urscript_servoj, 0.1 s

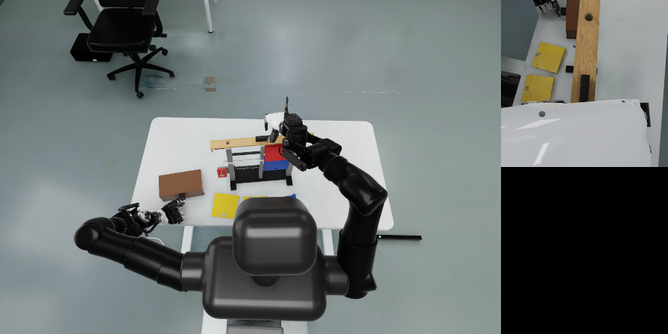R joints 140 -9 -44 71 -2 13 -27, 488 -11 358, -2 50 -87, 98 19 8, 38, tips -53 107 197, -55 181 186, -64 128 153, -84 130 144, -104 131 134. L joints -62 68 31 -92 -56 -4 9, 336 349 44, 89 -42 -18, -10 22 -97, 41, tips 39 120 193, 43 186 194, 56 130 159, 76 134 150, 96 137 141. Camera -93 30 1190, 47 2 -88, 3 -100 -1
servoj([2.4416, -0.1634, -0.7599, 1.2421, -0.0388, 0.2266, -0.4666]) # right
rq_move(155) # right
set_thumb([-0.053, 0.107, 0.197]) # right
set_index([-0.055, 0.181, 0.186]) # right
set_middle([-0.064, 0.128, 0.153]) # right
set_ring([-0.084, 0.130, 0.144]) # right
set_little([-0.104, 0.131, 0.134]) # right
servoj([-1.0821, 1.1902, 0.5479, -1.6047, -0.9757, -0.0622, 0.1647]) # left
rq_move(141) # left
set_thumb([0.039, 0.120, 0.193]) # left
set_index([0.043, 0.186, 0.194]) # left
set_middle([0.056, 0.130, 0.159]) # left
set_ring([0.076, 0.134, 0.150]) # left
set_little([0.096, 0.137, 0.141]) # left

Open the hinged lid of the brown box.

rq_move(159) # right
servoj([-1.1041, 1.1726, 0.5355, -1.5758, -0.9861, -0.0430, 0.1854]) # left
rq_move(150) # left
